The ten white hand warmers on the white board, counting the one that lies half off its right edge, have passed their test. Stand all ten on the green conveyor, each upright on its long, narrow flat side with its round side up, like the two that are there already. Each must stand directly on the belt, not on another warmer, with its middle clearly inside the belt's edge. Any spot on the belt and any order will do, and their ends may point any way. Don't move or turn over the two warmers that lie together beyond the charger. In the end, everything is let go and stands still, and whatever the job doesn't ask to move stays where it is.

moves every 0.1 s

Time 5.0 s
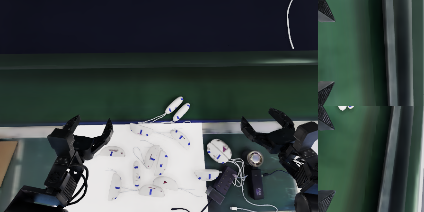C578 R588653278477557579596500528103e583568159 L447656273512559580599498487104e428566153

R491502496498498499460
R483504492495496497460
R463507483490492494464e520484492
R449510477486488492479e525482494
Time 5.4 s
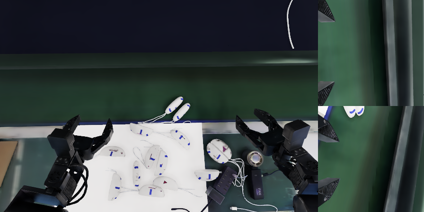C578 R580656274477567570594497534066e586565158 L447656273512559580599498487104e428566153

R435511470484484491494
R434511471483485491500
R432509472483486492500
R432507476484485492500
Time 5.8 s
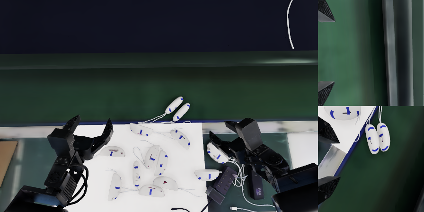C578 R556663260476586545584495554063e590566161 L447656273512559580599498487104e428566153

R432508476484485492500e501530537
R432508478485485492500
R442505485489487494500
R452503490491490496500
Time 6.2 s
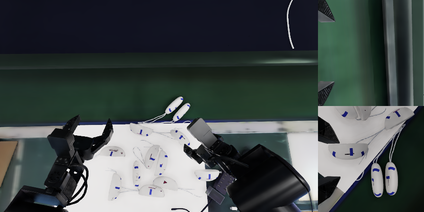C578 R533667250481596521573499568063e587577175 L447656273512559580599498487104e428566153

R473502495495494497500
R486499502499497499500
R498500502
hold
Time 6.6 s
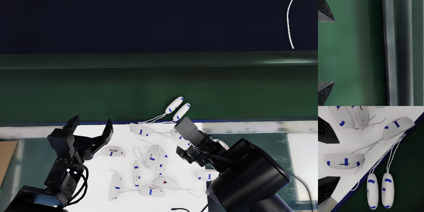C578 R528667249482597518570500571063e585581181 L447656273512559580599498487104e428566153

hold
hold
R500504501500500500495 L503500499499501499460
R500508502500500501495 L507500499498502499460
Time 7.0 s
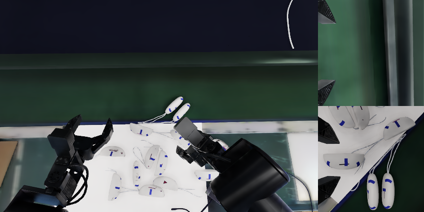C578 R528668249482597518570500571062e584581181 L447656273512560579599497487100e428566153

R502518503 L514499498496504497460
R504526503 L520499497495505495470e485498505
R503528500 L525498497494506495485e484499506
R502526500 L527498496493507495492
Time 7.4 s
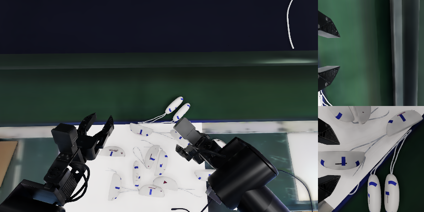C578 R528677250481596518570501571059e583581181 L454656271521566573598490481055e423565155

R501518501 L528496498494507494500
R502511501 L527497498494507494500
R501504502500500500471 L526497498494507494500
R501502501500500500471 L526496498494507494500
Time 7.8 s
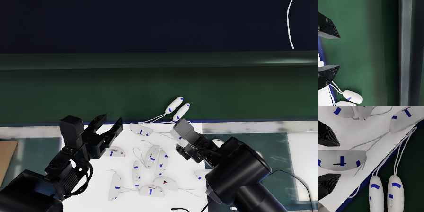C578 R528681250481597518570501571053e582582182 L463656270531570565595481474053e421566157

R501500501500500500477 L527497498493507494500
R501500500500500500489 L527497498493508494500
R500491500500500500490 L526496499494508494500
R500482500500500500490 L526496499494507494500
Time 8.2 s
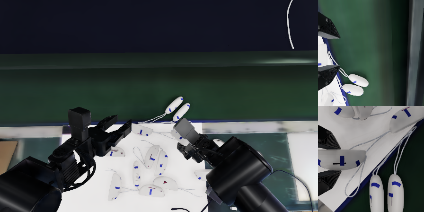C578 R529679250481597517570501571041e583582182 L473656268544573552589469467053e418570163

R499469502502497500490 L527496498494507494500
R498461502503495500490 L527496499494507494500
R496467505507487501490 L526497499494507494500
R494477509511479502490 L526497499494507494500
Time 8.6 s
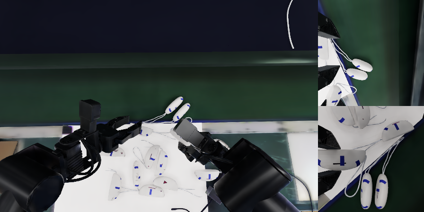C578 R528667252478595522561496579041e591579184 L483655266554574540583459463053e418574170

R498489510515471501490 L525498498493507495500
R497493511518467502490 L525497498493507495500
R499497509518465501490 L526496499494507494500
R500498510519464500490 L526497499494507494500
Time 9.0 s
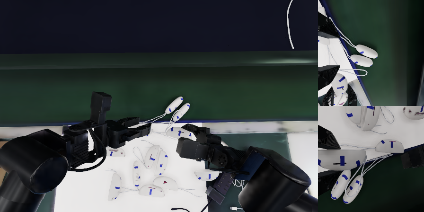C578 R525663257462587532519474595041e610570193 L492654264563573527576449460053e419579178

R499498511519464501490 L526498498493507494500
R500498511519464501490 L526498499493506494500
R501498513520464500490 L526497499494506494500
R501498514520465501490 L526497498494507494500
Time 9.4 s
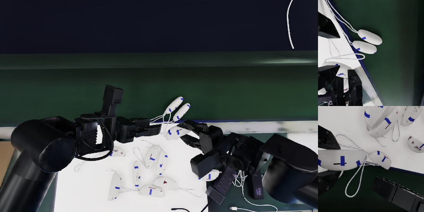C578 R522661260443576530473448581041e619562205 L502654263570570514568439460053e422583187

R501497515519466501490 L526498497494507494500
R501497516518467500490 L526498498493507494500
R500497516515474501490 L523498498494506495500
R500497515512479501490 L520497500496505496500
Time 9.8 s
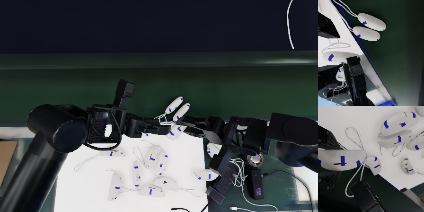C578 R522660264431570519445432549041e620561215 L510654262576565502560431460053e425586196

R498498509507487501490 L513498499497503498500
R499498507504495500490 L508499499
R499499501 L504499499e495499505
L502500498e493498503
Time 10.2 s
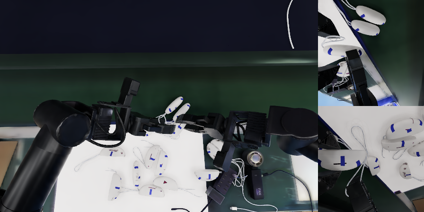C578 R522660266429569517441430540041e620561218 L513653262577564499559429461053e426587199

L499502498
L501501498
L501501498
L502500498
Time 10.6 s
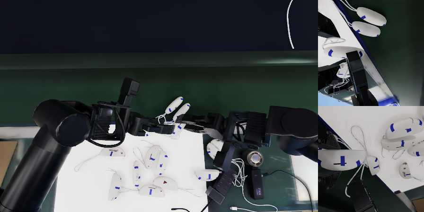C578 R522660266429569517441430540041e620561218 L513653261577564499559429461053e425587199

hold
hold
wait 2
L503503499
L506506498
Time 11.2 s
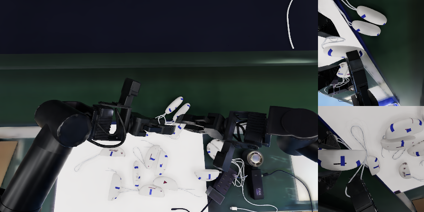C578 R522660266429569517441430540041e620561218 L513653261577564499559429461053e425587199

L512512497500500499500
L518516497
L519514496
L517510498
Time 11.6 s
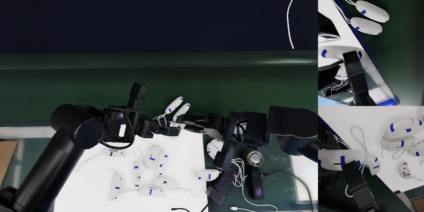C578 R522660266429569517441430540041e620561218 L519660260577564499558429461053e428588200

L510506500500501499468
L505502500500501499468e498500505
L502500501500500500475
L501499500500500500491
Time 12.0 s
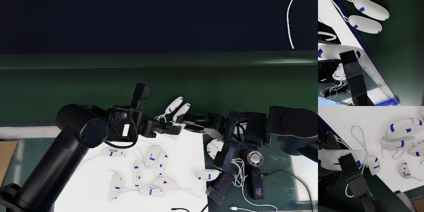C578 R522660266429569517441430540041e620561218 L521661260577564499558429460029e429588201

R500500500500500500518 L501499499500500500492
R500499500500500500518 L501499499500500500492
R505495499500500500515 L498502501500500500492
R510491498500500500506 L496506503
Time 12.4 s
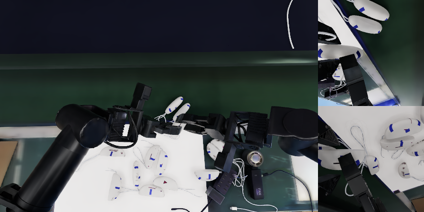C578 R523659266429569517441430540056e621559217 L521661260577564499558429460029e429588201

R518487493498503498500 L485511508501498503490
R523485487496506497500 L476514512502496506490
R523496472492514492500 L458513518504488515490
R521506461487521487500 L443511524507481523490
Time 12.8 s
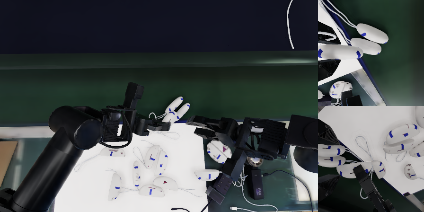C578 R532656261439576522443438554057e626552212 L509667266565575510573442464029e428587198

R515511446482525485500 L439505522508478526490e508496460
R515514445481528484500 L437504519508476527490e514496462
R511515442481529484500 L437503519508476527490
R509514442481530484500 L438504518508477527490
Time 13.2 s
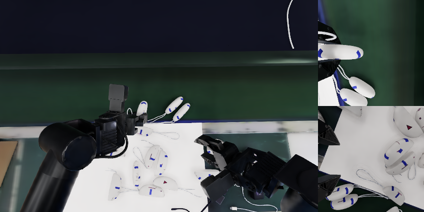C578 R541662241471593521461469587057e624555200 L483669275523591535597481487029e434586185

R508514443481530485500 L453502514506482521490
R508514445482530485500 L465502510505486515490
R506512454485525488500 L480501506503492507490e493499501
R504511461487520491500 L492502500500497502490e484499505
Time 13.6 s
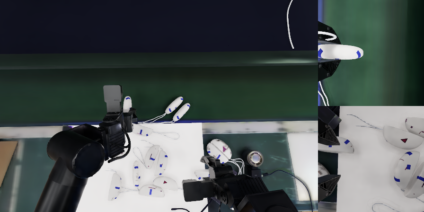C578 R546667222496600505495495600057e612567189 L471670279500591542600498503029e438586181

R504508478493511494500 L495501500
R500504489497505498500e488505487 L498499502
R500501496e494501490
R501501497 Le494500502
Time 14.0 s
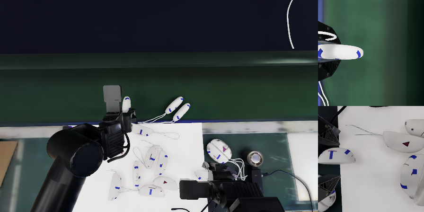C578 R546669218499600500502500600057e607570185 L471670279500591542600499503029e436586182

Le494500502
hold
hold
hold
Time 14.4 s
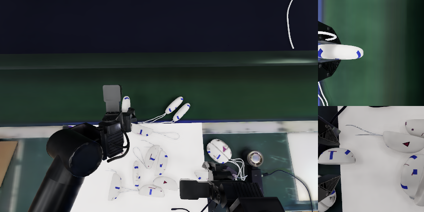C578 R546669218499600500502500600057e607569185 L470670279499591542600500502029e435586183

hold
hold
hold
hold
R498503498500499500496 L499505504
